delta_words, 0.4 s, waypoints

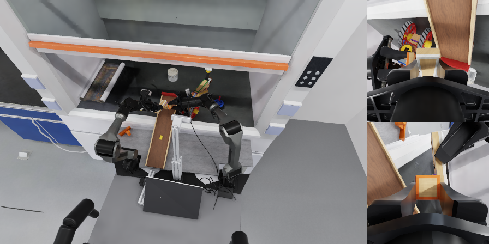R -66 932 784, -91 39 16, -35 -91 23, 31. L -140 929 769, 65 61 45, -75 42 52, 31. Camera 1108, 1 82 58, 100 -1 0

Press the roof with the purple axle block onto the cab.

R left 3 down 3 away 3 tipaway 0 close 15 L right 0 tipaway 0 close 15
